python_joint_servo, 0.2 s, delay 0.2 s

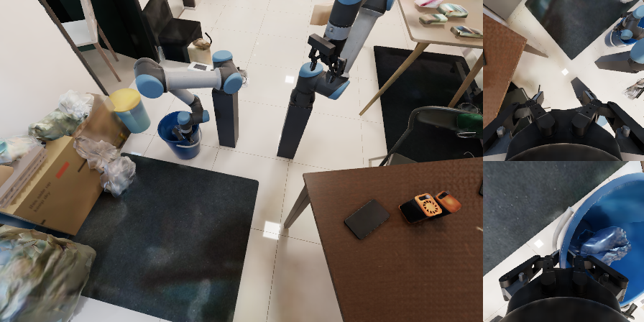R joints -237 -13 134 -215 -100 -20, 256 -474 -457, -11 -14 -98, -60 -78 18, 14. L joints -203 -114 97 -73 -90 18, 328 253 276, 1 0 -100, -66 -75 0, 85. Camera 1096 117 830, -50 -12 -86, -23 97 0
right.servo_j([-4.138, -0.234, 2.344, -3.744, -1.742, -0.345])
right.gripper.move(0.014)
left.servo_j([-3.544, -1.996, 1.690, -1.271, -1.571, 0.309])
left.gripper.move(0.085)

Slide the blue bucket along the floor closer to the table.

right.servo_j([-4.164, -0.271, 2.371, -3.721, -1.703, -0.369])
right.gripper.move(0.000)
left.servo_j([-3.544, -2.003, 1.722, -1.305, -1.572, 0.303])
